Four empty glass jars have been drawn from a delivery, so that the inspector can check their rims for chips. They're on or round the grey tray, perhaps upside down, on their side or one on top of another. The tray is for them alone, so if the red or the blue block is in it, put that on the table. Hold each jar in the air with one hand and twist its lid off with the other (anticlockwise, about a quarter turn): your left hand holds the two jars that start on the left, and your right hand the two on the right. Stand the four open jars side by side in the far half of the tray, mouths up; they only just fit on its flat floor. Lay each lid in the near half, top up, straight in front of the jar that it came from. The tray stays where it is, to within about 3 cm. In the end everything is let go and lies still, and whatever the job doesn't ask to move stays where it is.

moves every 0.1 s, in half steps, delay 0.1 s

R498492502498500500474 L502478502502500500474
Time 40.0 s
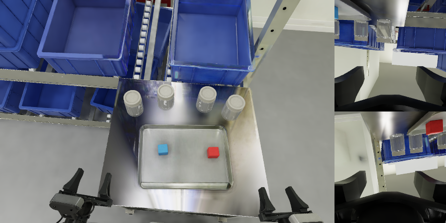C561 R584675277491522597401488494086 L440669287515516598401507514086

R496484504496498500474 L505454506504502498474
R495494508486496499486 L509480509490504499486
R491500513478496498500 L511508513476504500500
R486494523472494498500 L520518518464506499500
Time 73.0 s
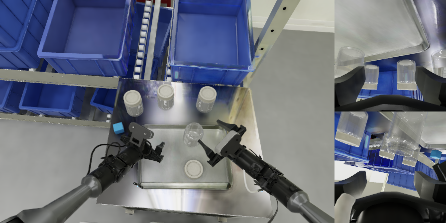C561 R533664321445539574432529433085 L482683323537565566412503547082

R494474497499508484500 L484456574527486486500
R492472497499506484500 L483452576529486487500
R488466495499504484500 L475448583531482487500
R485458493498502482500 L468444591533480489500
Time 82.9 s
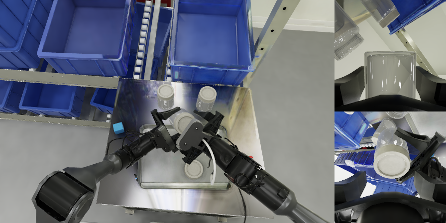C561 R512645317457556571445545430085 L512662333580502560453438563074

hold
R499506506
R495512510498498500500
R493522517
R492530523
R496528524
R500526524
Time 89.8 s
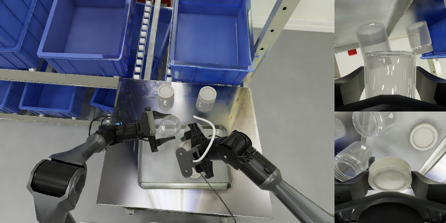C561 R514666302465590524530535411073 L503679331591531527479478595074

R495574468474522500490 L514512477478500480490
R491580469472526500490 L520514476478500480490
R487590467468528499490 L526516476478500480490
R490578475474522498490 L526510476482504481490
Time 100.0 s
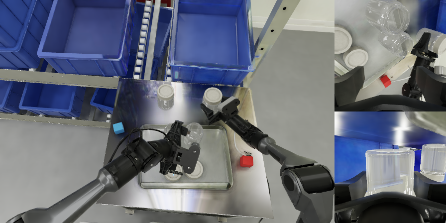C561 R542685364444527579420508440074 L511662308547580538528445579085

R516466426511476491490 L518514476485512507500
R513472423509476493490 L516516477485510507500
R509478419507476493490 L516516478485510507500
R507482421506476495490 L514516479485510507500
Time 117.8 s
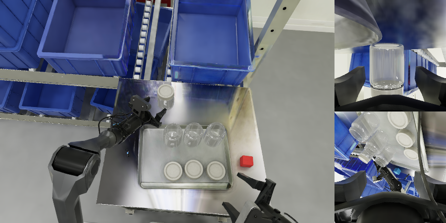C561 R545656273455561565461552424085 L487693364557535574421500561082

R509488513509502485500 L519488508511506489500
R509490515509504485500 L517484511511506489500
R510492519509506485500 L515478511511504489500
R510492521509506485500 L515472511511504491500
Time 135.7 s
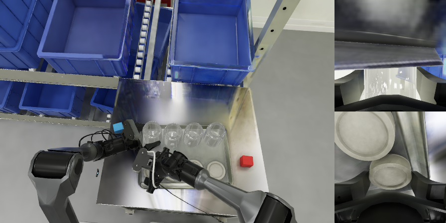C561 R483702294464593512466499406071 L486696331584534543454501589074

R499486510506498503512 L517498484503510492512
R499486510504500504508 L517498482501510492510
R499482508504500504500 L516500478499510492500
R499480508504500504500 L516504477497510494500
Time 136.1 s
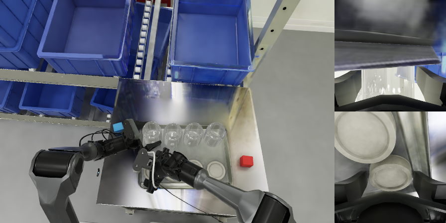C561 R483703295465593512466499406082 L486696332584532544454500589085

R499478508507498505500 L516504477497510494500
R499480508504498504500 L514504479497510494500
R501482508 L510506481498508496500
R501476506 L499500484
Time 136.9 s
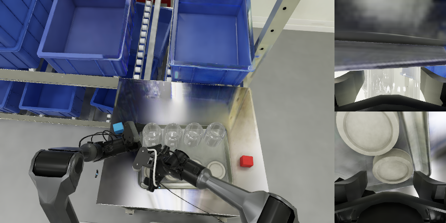C561 R483696296463592513467500406082 L486694328587531539458501591085

R565448508492508501500 L464460475494494501500
R577466507490508499500 L466464477494492501500
R580478501488508499500 L466468481494488501500
R582480497486510501500 L466472481494484503500
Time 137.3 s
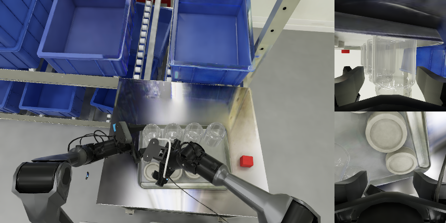C561 R494687299462592513462498408082 L481687324586531541457503590085

R582480497486510503500 L466474483492482503500
R584482495488510503500 L467476487492478503500
R584484493488510503500 L467476493494474503500
R580486491488510503500 L469476495494472501500
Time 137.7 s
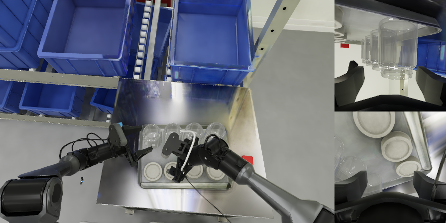C561 R508681300460591513456494410082 L478681320583532546451503587085

R580488491490510503500 L470476497494470501500
R580488491492510505500 L472476496494470499500
R578490491492510505500 L472478496494472499500
R576490493494512505500 L472476496496472498500
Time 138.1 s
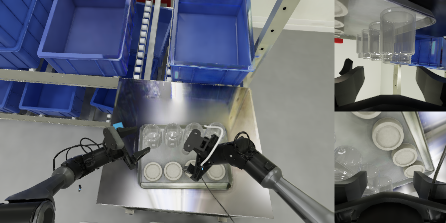C561 R522676300458589516450493414082 L475675318578531555442503581085

R576490497496512504500 L473476494496474498500
R572492498496512504500 L473478494496474498500
R572492502496512502500 L476482496496476498500
R573492504498512502500 L476484500496478498500
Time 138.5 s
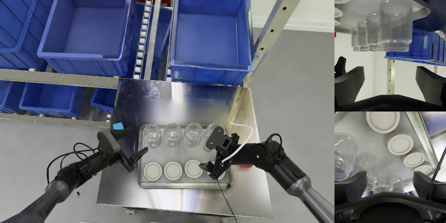C561 R536671302458588523444495417082 L473669315573529562435501576085

R571494504498512504500 L478486502496478498500
R571494504500512504500 L478488504494478499500
R571494504500512504500 L476490504494478499500
R564496502498512504500 L474494504494478499500
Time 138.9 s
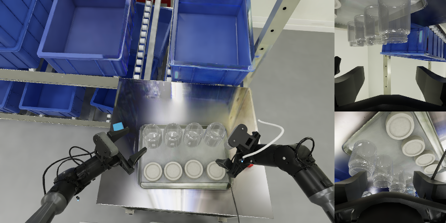C561 R548666303459586531438499421082 L472664313570527566431500572085

R542504500494508505500 L476500506494482499500
R532508499495506507500 L479504510494484497500
R526510498493504507500 L481506512492484497500
R524512498493504507500 L481508514492486497500
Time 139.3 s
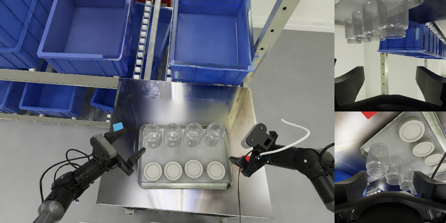C561 R557663304460584538434503425082 L471662312567526569428499570085

R518512498492504505500 L481510514492486499500
R512514499491504507500 L481510514492486499500
R506516499491502507500 L481510514492486499500
R504518500491502507500 L481510514492486499500
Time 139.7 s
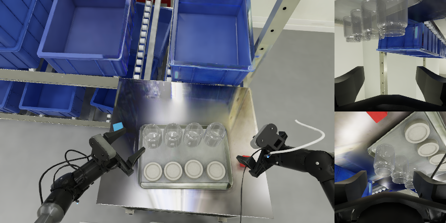C561 R563661304461582542431504427082 L471661312566525570428498569085

R504518500491502507500 L481508514494486499500
R504518500491502507500 L481508512494486497500
R502518500491502507500 L481508512494486497500
R496520500489500507500 L481510514492486499500
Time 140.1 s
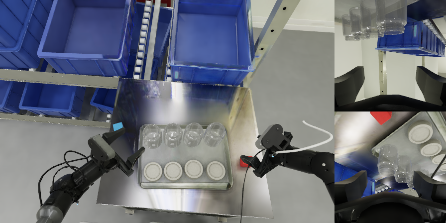C561 R565660304462582544430506428082 L471660312566524571427498568085

R490522501489500507500 L481512516492488499500
R486524499487498507500 L481514516492488499500
R486524501487498507500 L483514516492488499500
R486524501487500507500 L483514516492488499500
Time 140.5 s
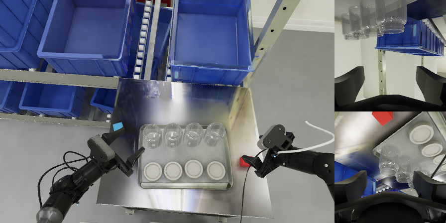C561 R566660304462582544430506429082 L471659311565523572426498568085

R486522501489500507500 L481514516492488499500
R488522503489500507500 L485514513492490499500
R492518503490500505500 L491512509494494499500
R496512500494500503500 L495510507496496500500
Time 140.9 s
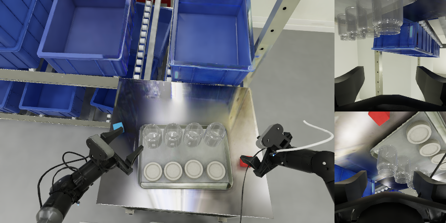C561 R565662304460582541430501428082 L469660313562525574423500564085

R498506498 L496506504
L498504502
hold
hold
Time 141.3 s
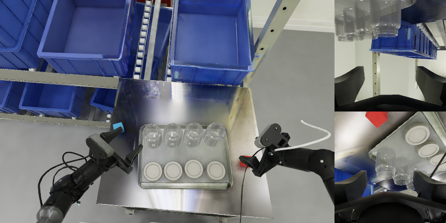C561 R565662304460583540430500428082 L468661313561526575423501563085

hold
hold
hold
hold
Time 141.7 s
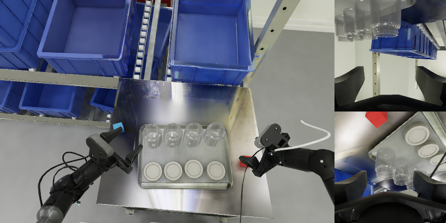C561 R565662304460583539430500428082 L468661313561526575423501563085

hold
hold
hold
hold
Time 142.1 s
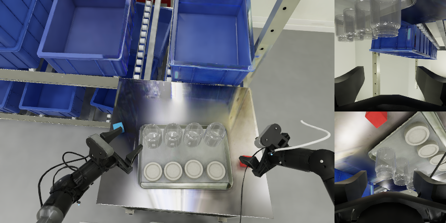C561 R565663304460583539430500428082 L468661313561526575423501563085

hold
hold
hold
hold
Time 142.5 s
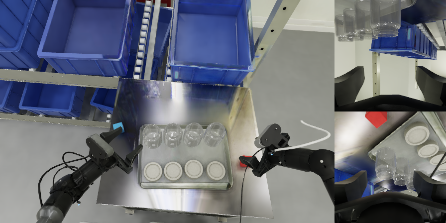C561 R565663304460583539430500428082 L468661313561526575423501563085

done
